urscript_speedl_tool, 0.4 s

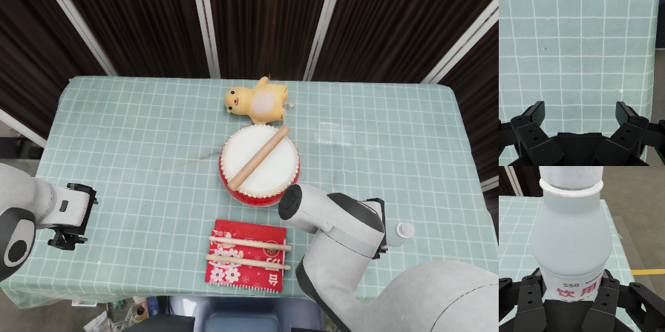R 325 701 82, 77 63 -12, -13 -2 -99, 50. L -398 691 118, 0 100 0, -9 0 -100, 84. Camera 844, 0 93 36, 100 0 0

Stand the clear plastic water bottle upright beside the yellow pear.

speedl(in_tool([-0.043, 0.004, 0.030, -0.01, 0.00, 0.00]), a=5) # right
rq_move(226) # right
speedl(in_tool([0.000, 0.000, 0.000, 0.00, 0.00, 0.00]), a=5) # left
rq_move(0) # left
